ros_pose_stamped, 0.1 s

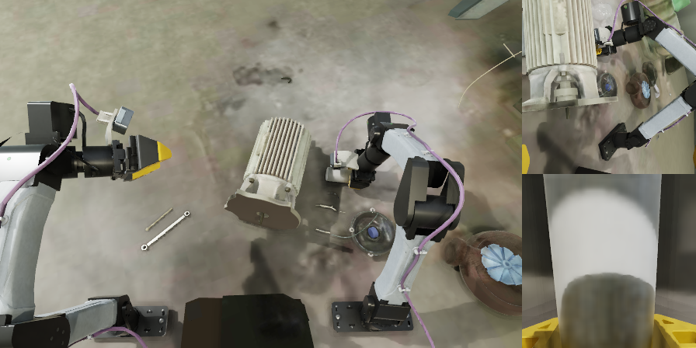R 398 -319 22, 2 20 -98, 99 -12 -1, 42. L 282 174 349, 27 -87 -42, -23 -48 85, 90. Camera -26 -16 886, 45 -2 -89, -2 -100 1
right_pose: {position: {x: 0.3981, y: -0.3192, z: 0.0220}, orientation: {x: -0.745, y: -0.659, z: -0.076, w: 0.071}}
right_gripper: {position: 0.0418}
left_pose: {position: {x: 0.2819, y: 0.1742, z: 0.3486}, orientation: {x: 0.841, y: -0.030, z: 0.181, w: 0.509}}
left_gripper: {position: 0.0896}

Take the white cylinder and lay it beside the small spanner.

right_pose: {position: {x: 0.3983, y: -0.3192, z: 0.0263}, orientation: {x: -0.746, y: -0.658, z: -0.077, w: 0.070}}
right_gripper: {position: 0.0362}
left_pose: {position: {x: 0.2819, y: 0.1742, z: 0.3486}, orientation: {x: 0.840, y: -0.030, z: 0.182, w: 0.510}}
left_gripper: {position: 0.0898}
